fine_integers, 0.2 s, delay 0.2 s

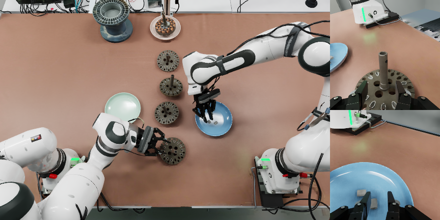R 221 -208 45, -71 -33 -62, -47 88 8, 32. L 65 16 82, -24 -82 -52, -92 36 -15, 50. Camera -93 25 1043, 34 0 -94, 0 -100 0
22054,-20789,4511,5935,-21679,1781,3160,6508,1636,8249,11801,-19086,8467,5015

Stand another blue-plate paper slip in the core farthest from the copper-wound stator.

22472,-21670,3857,6035,-21820,2930,3180,6657,1514,8217,11846,-19063,8451,4978
